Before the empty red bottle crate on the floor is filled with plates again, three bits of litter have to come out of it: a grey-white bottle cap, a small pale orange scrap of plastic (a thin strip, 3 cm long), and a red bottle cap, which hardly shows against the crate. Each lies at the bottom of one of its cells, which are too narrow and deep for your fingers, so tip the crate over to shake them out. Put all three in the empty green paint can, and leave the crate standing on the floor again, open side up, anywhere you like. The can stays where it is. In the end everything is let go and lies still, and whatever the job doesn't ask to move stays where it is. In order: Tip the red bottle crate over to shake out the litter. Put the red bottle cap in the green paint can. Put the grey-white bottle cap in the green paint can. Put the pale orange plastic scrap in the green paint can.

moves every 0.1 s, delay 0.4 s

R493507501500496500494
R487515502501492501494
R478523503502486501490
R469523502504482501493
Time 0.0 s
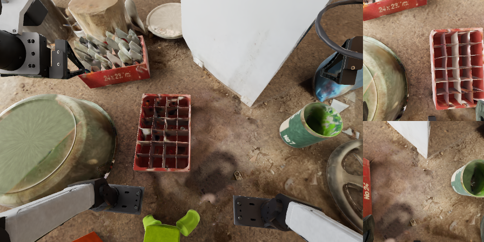C566 R583567300506587550600499491098 L435570310503589545600501492098

R466519502504481502500
R465520502504480502493
R464523503504479503493
R466522502504480503500
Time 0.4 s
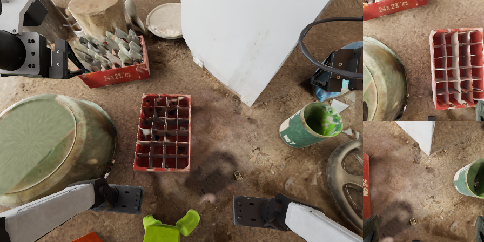C566 R581575301503588548600499497088 L435570310503589545600501492098

R465522502504479503494
R464522502505478503494
R465520501504479503500
R465521501504479504493
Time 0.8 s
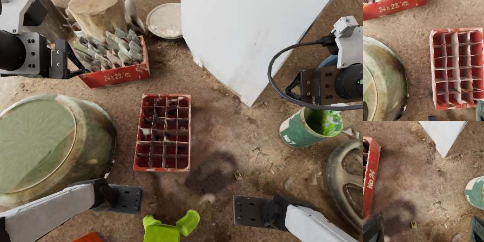C566 R572584303493587549599500515080 L435570310503589545600501492098

R464522502504479504493
R465521501504480504500
R465522501503479504493
R464525502503478504493
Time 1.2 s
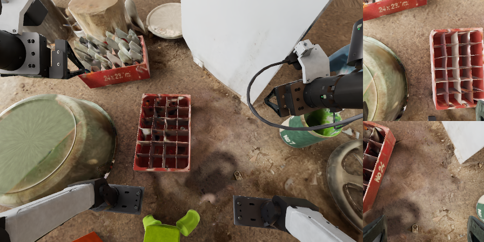C566 R563594304482586548594501533073 L435570310503589545600501492098

R466525501502479503500
R465528500501479503493
R464527501502478504493
R466526500501479504500
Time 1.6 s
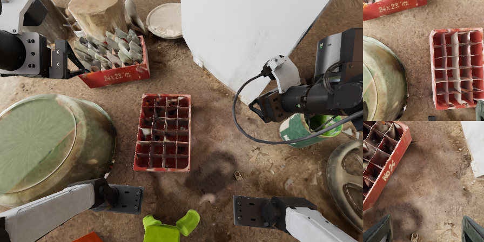C566 R554603306472584546586501550063 L435570310503589545600501492098

R465527499501479504493
R464527500502478504493
R466526498501479504500
R466528497501479504500
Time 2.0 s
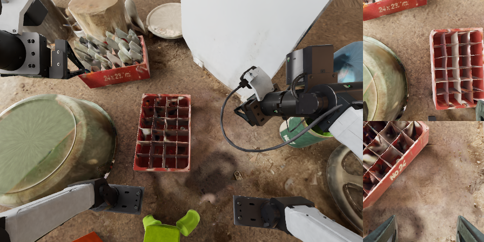C566 R545613307463583541575501566055 L435570310503589545600501492098

R464527499502478504500
R465526498501479504500
R466527497500479504500
R465527497501479505500
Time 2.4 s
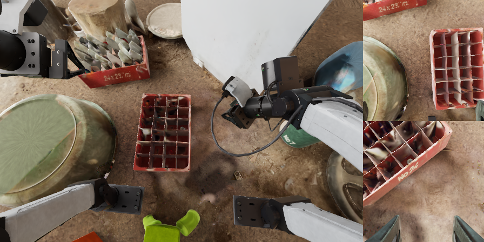C566 R535624309454582533560501580049 L435570310503589545600501492098

R466525498501479505500
R465524498502479505500
R463522502503478505500
R463518506504479506500
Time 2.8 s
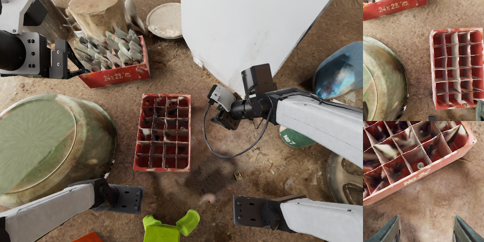C566 R527633310448582525546502589049 L435570310503589545600501492098

R463518509505481506500
R462518509505482507500
R462520507504482506500
R469513506503486506500
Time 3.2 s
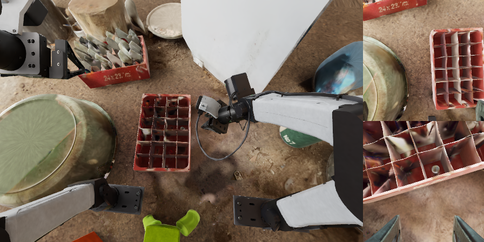C566 R519645308444582512528505596049 L435570310503589545600501492098

R472510506504490506500
R474507508504493506500
R475508506502494505500
R477507504501496504500
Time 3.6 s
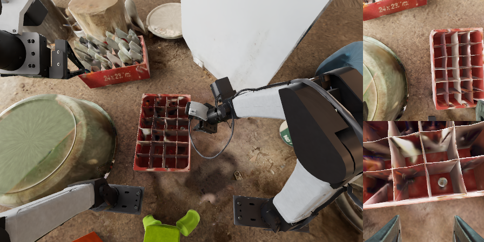C566 R510655309441581504512504599049 L435570310503589545600501492098

R479505505501497504500
R481502505501497504500
R483502506500498504500
R484501506501498504500
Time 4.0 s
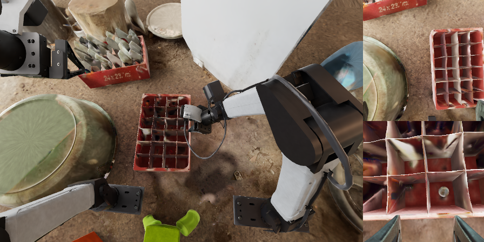C566 R505660310440580502506502600049 L435570310503589545600501492098

R484501505501499504500
R484502504500499504500
R485501504500499504500
R487499504500499503500
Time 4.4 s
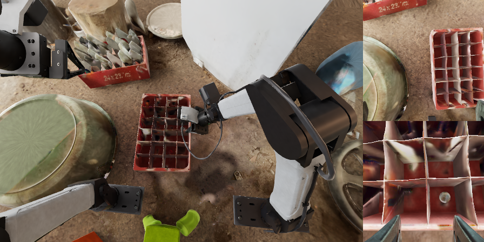C566 R503663310440580502504501600049 L435570310503589545600501492098

R488496504500499503500
R489494505500499504500
R489495505500499503500
R490495504500499503500
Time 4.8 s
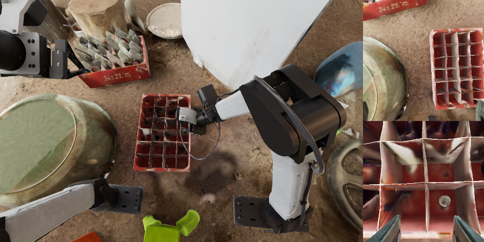C566 R501665310439579502504501600049 L435570310503589545600501492098

R491496502500499503500
R495498499
R497499499
R498499500
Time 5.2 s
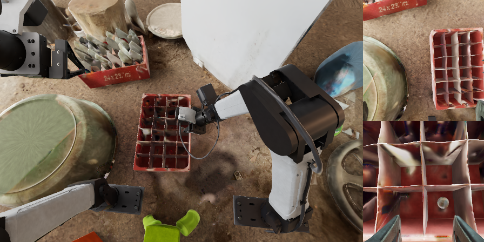C566 R500665312439579502504500600049 L435570310503589545600501492098

R498499501
hold
hold
hold
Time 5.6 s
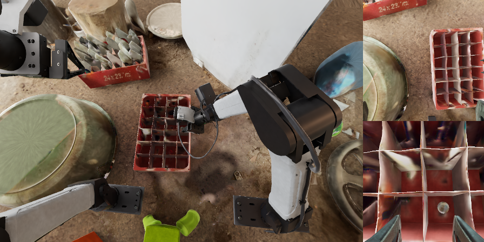C566 R499664311437578501503501600049 L435570310503589545600501492098

hold
R500507499500500500495
R500513498500499500495
R497519496
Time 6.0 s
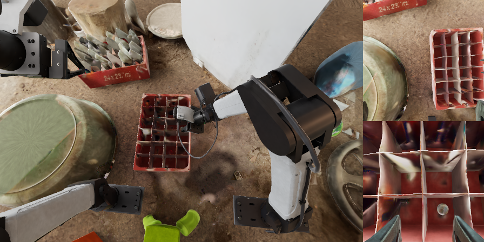C566 R498664312437577501503501600049 L435570310503589545600501492098

R495520496
R494517498
R495513499
R496510500
R497509500
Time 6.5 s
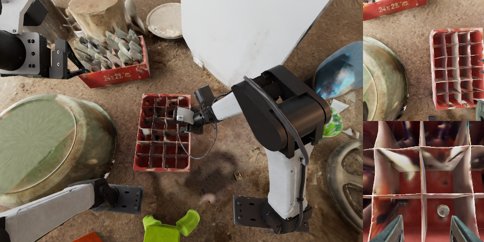C566 R498668312436577501502500600044 L435570310503589545600501492098

R498506501
R498506501
R497505502
R496506502
